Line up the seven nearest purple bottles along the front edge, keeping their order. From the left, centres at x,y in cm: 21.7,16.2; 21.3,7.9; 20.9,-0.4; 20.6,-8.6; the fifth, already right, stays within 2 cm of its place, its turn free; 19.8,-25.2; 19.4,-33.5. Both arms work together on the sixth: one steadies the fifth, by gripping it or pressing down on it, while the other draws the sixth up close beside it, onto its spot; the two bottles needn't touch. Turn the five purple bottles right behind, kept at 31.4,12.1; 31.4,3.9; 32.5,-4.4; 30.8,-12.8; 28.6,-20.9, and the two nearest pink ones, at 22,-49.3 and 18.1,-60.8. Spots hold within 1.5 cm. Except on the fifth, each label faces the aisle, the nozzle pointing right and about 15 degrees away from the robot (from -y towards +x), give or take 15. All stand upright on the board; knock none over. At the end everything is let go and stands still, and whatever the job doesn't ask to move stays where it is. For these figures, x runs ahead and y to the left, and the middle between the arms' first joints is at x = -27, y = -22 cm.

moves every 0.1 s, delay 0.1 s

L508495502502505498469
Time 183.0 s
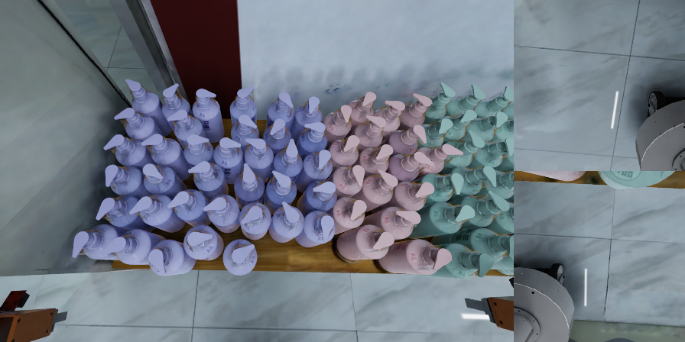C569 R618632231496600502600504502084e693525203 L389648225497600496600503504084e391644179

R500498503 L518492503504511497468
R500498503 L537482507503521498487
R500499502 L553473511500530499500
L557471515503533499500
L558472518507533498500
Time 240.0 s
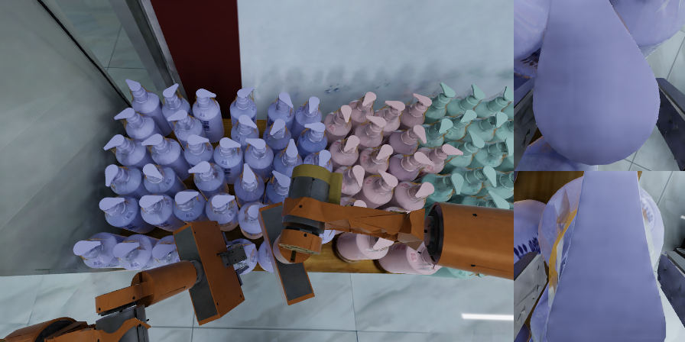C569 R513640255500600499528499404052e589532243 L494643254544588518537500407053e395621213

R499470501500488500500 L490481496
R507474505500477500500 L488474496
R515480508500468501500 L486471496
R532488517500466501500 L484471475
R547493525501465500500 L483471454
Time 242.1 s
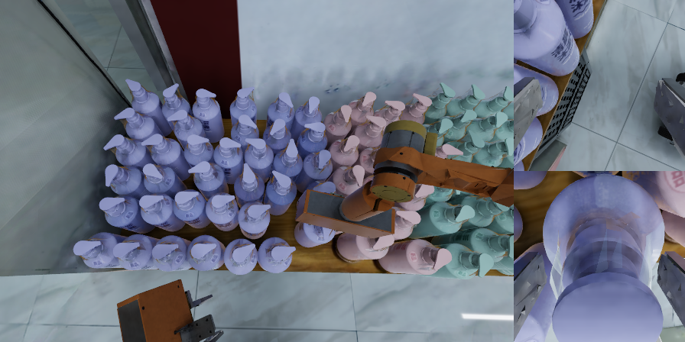C569 R542642271500600500597500476043e615534247 L483627228543588518537500407053e395625209

R500503499500500500490
R500501500500500500492
R500501500500500500492
R500500500500499500492
R499494502500492500490
R498489504500485500490
R497492499501470500490
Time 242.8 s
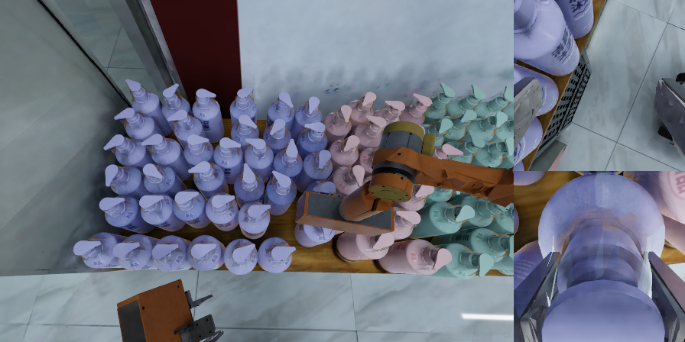C569 R542643271500600500599500485032e615535247 L483627228543588518537500407053e395625209

R496496494501457500490
R493498488500454500490
R490499482500453500490
R489499480500453500490
R489499479500453500490
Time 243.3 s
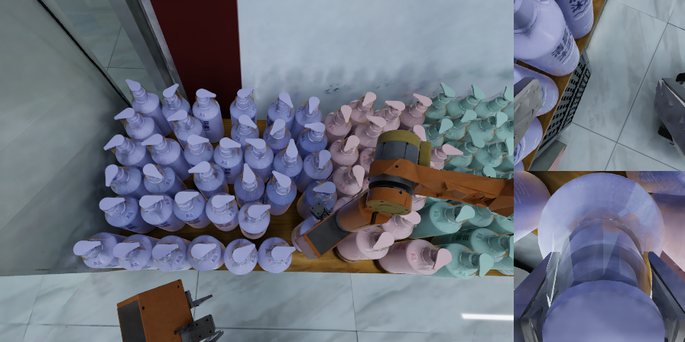C569 R539641266500600500578500562032e614535247 L483627228543588518537500407053e395625209

R489500480500454500490
R489500480500454500490
R492500486500453500490
R495500491500453500490
R497504496500467500490
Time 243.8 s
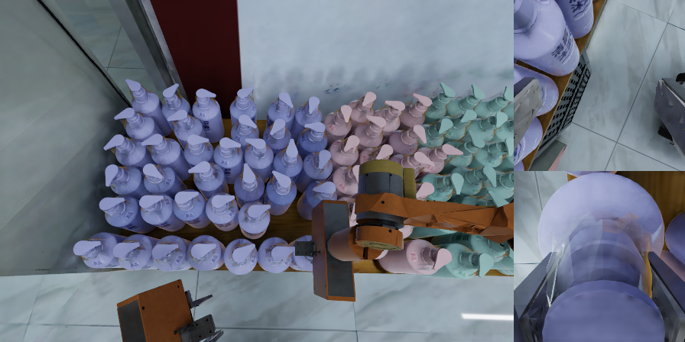C569 R534641255500600499498500600032e612536247 L483627228543588518537500407053e395625209

R499507499500481500490
R501507498500491500521
R502506497500499500520
R501504498500500500507
hold
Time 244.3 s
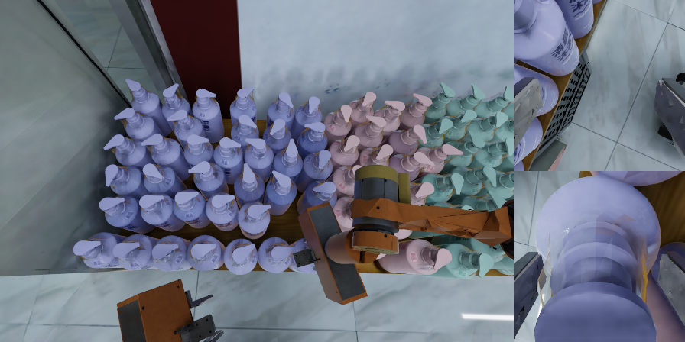C569 R534643255499600500473500596053e612537247 L483627228543588518537500407053e395625209

hold
hold
R500491500
R500481500
R501474500500499500500
R500470500501497500500
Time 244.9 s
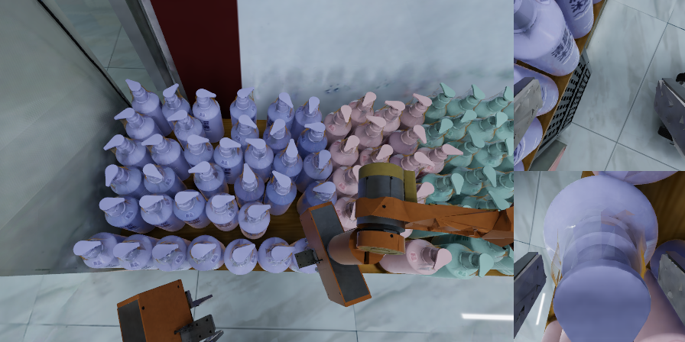C569 R534639255499600500472500596053e613535247 L483627228543588518537500407053e395625209

R507475502501495500500
R515481503500493500500
R532487506500493500500
R545493508500493500500
R549497508500493500500
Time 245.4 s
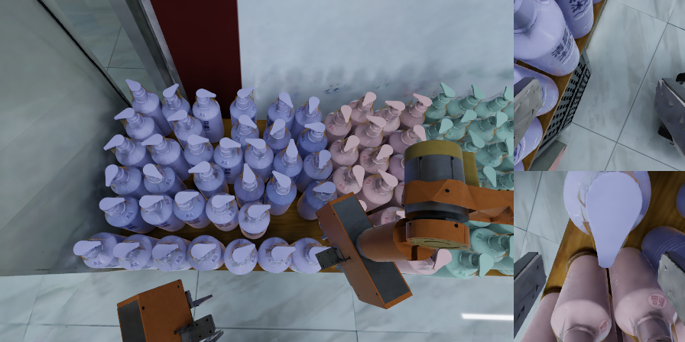C569 R544628256499600500461500592053e623528245 L483627228543588518537500407053e395625209

R549499509500493500500
R550502509500493500500
R551504509500493500500
R537504507500495500500
R522503504
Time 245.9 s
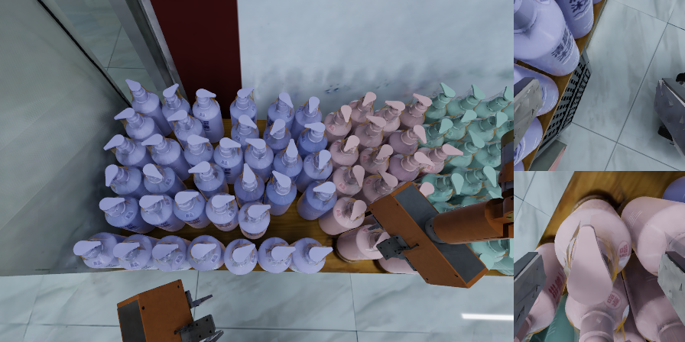C569 R570629261500600500448500586053e645528240 L483627228543588518537500407053e395625209

R509502501
R502500501
hold
hold
R500508500500499500500
R499516500500498500500
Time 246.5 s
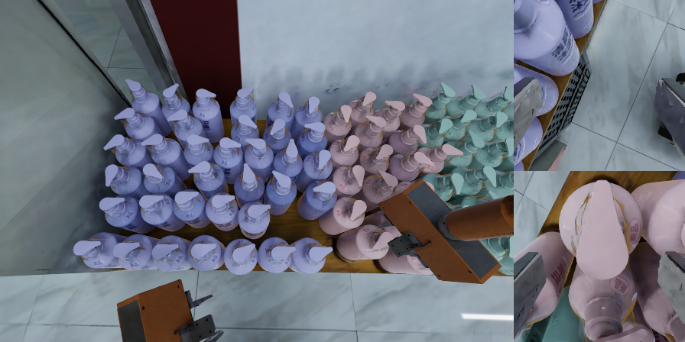C569 R573630262499600500447500585053e649528239 L483627228543588518537500407053e395625209

R499522500
R500527500
R501523500
R500517499
R500510499500500500472
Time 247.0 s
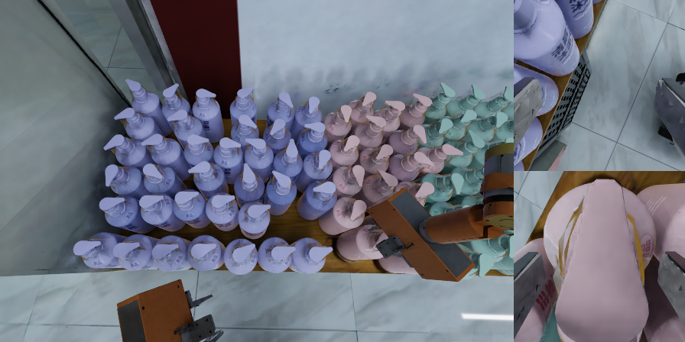C569 R573641262499600500446499584053e647533240 L483627228543588518537500407053e395625209

R500505500500500500472
R500502500500500500490
R500501500500500500492
R500501500500500500492
R500501501500500500492
R500495502500508500490
R499489504500516500490
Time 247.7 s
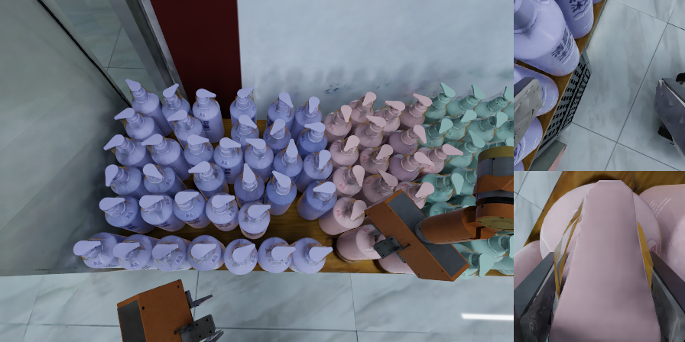C569 R573642262499600500448500585033e647534241 L483627228543588518537500407053e395625209

R499491503500532500490
R499495501500547500490
R499498500500550500490
R500499500500550501490
R500499500500550501490
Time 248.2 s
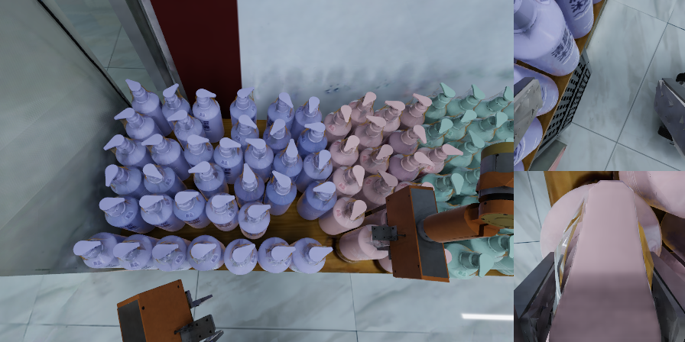C569 R573641262500600500521500598032e646532241 L483627228543588518537500407053e395625209

R500499501500550500490
R500500501500550500490
R499500500500549501490
R500499500500549501490
R500499500500550500490
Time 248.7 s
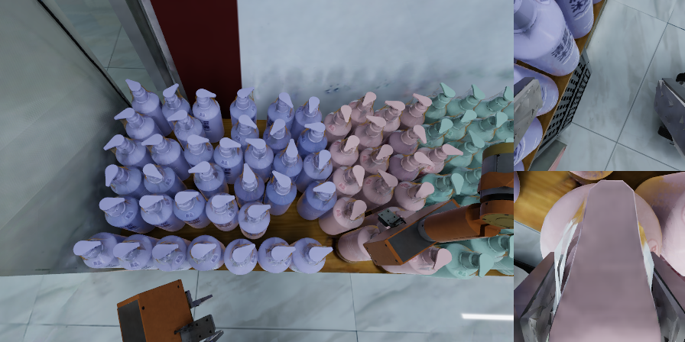C569 R574641262500600500593500536032e646531240 L483627228543588518537500407053e395625209

R499499500500550500490
R499499500500549501490
R500499501500549501490
R500499501500550500490
R499500500500550500490
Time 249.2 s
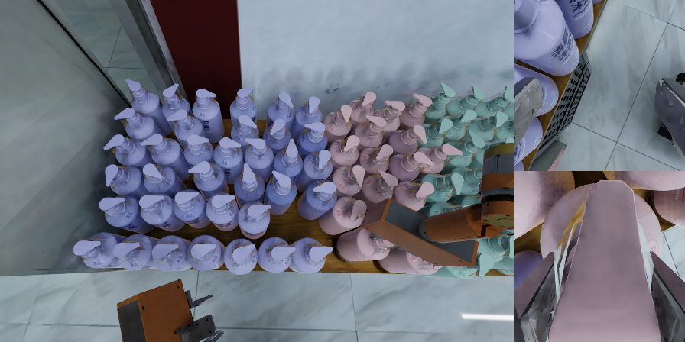C569 R574641262500600500576500435032e645528240 L483627228543588518537500407053e395625209

R499499500500550501490
R500503500500535501490
R500507501500521500490
R500508498500510500521
R500506496500501500521
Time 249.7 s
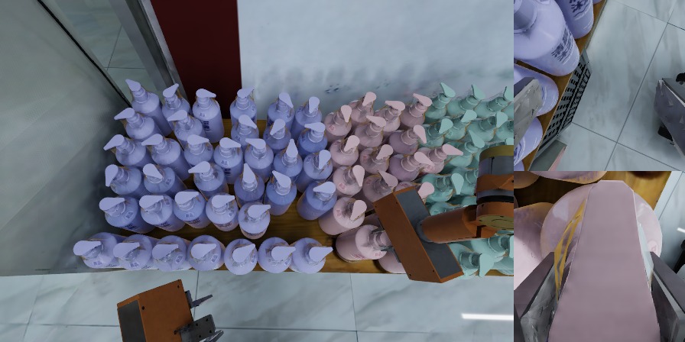C569 R573642263500600501527501404045e643528241 L483627228543588518537500407053e395625209

R501503498500500500507
hold
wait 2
R500491500
R500481500
R500474500500497500500
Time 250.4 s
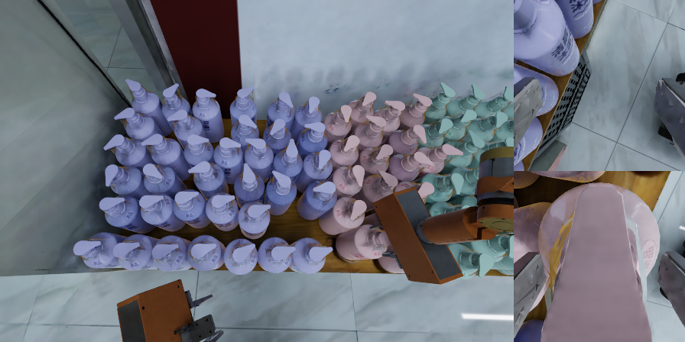C569 R574641262500600501527501404053e644527240 L483627228543588518537500407053e395625209

R500470500500494500500
R507474498500489500500
R515480496500484500500
R531487491500483500500
R545493486500482500500
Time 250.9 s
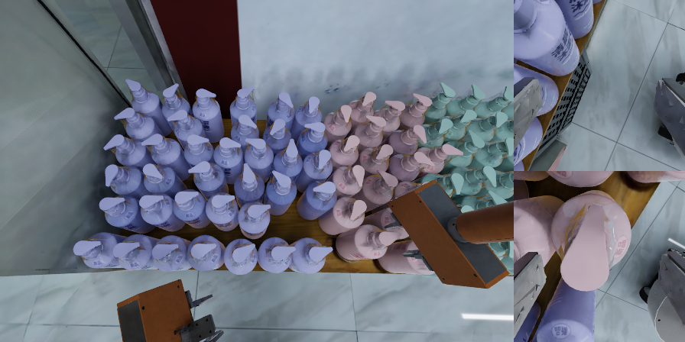C569 R578628260500600500547501412053e651521235 L483627228543588518537500407053e395625209

R550499484500482500500
R549503484500483500500
R535505489500489500500
R521504494500494500500
R510502497500497500500
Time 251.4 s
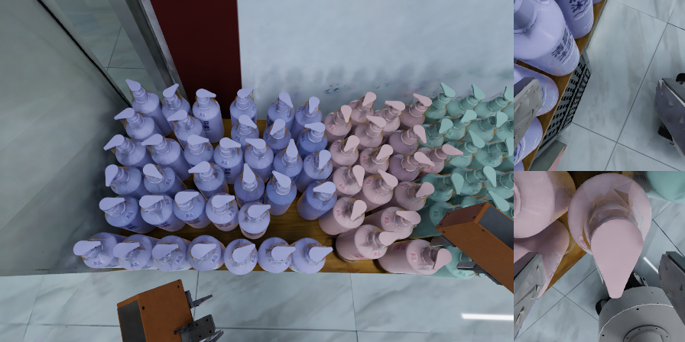C569 R601629253500600500570500428053e671521224 L483627228543588518537500407053e395625209

R503500499
hold
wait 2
R501509501
R502517501
R502524500
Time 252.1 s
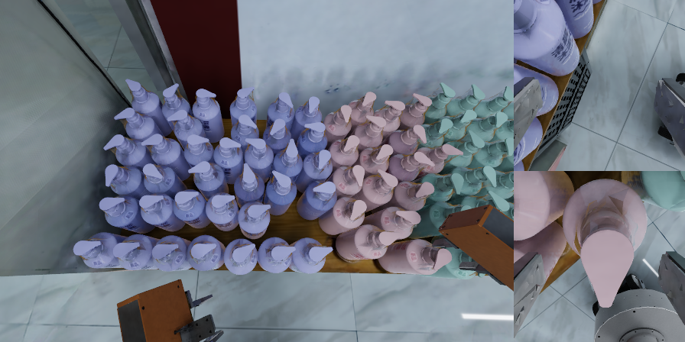C569 R602632253499600500571501430053e672523224 L483627228543588518537500407053e395625209

R501527500
R500523499
R500517499
R500510499500500500472
R500506500500500500472
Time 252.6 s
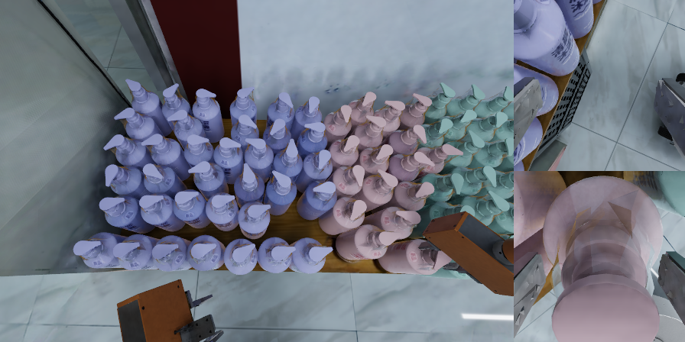C569 R603642253500600500571501430044e671526226 L483627228543588518537500407053e395625209

R500503500500500500490
R501501500500500500492
R501500500500500500492
R500500500500500500492
R499494502500492500490
R500489504500484500490
R500491503500468500490
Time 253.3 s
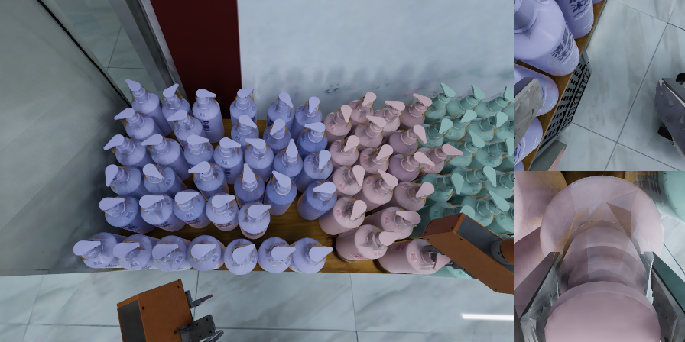C569 R603642253500600500577500437032e671527227 L483627228543588518537500407053e395625209

R499495501500453500490
R499498500500450500490
R500500500500451500490
R500500500501451500490
R499499500501451500490
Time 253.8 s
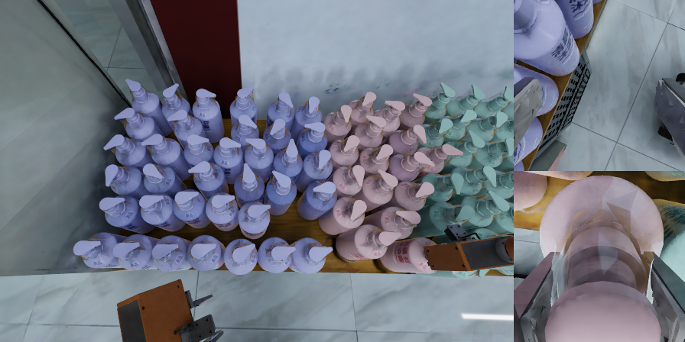C569 R603640254500600500596500529032e671527226 L483627228543588518537500407053e395625209

R499499501500451499490
R499500500500450499490
R500500500500450500490
R500499500500451500490
R500500500500451499490
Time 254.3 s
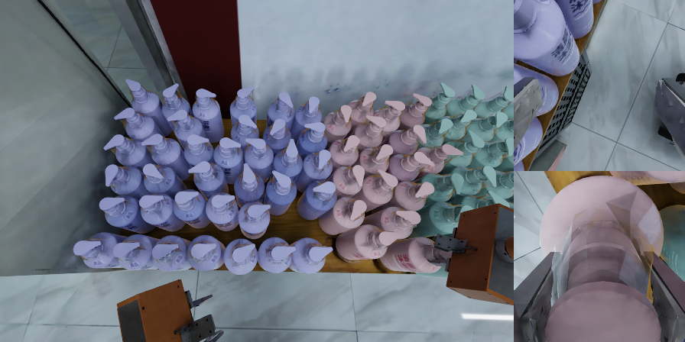C569 R603640254500600500538500593032e672527226 L483627228543588518537500407053e395625209

R499500500500451499490
R499504500500465500490
R499507501500479500490
R501508498500490500521
R500507496500499500521
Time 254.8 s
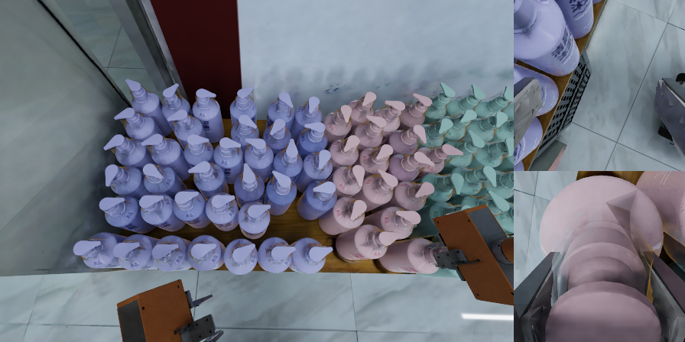C569 R603642254500600500472500596045e672529226 L483627228543588518537500407053e395625209

R500503497500500500507
hold
hold
hold
R500491500
R500481500
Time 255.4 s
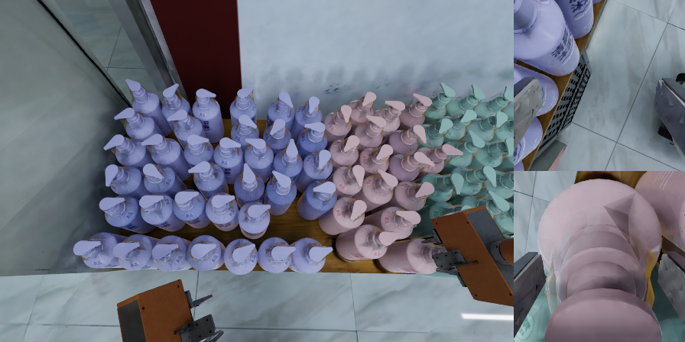C569 R603642253500600501472499596053e672528226 L483627228543588518537500407053e395625209

R500474500
R500470500
R500469475
R499468449
R499481440
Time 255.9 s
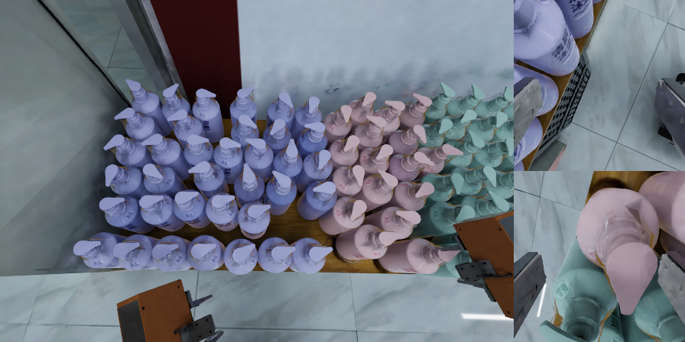C569 R603628245500600501472499596053e676523221 L483627228543588518537500407053e395625209

R500496439
R500500465
R500500492
hold
hold
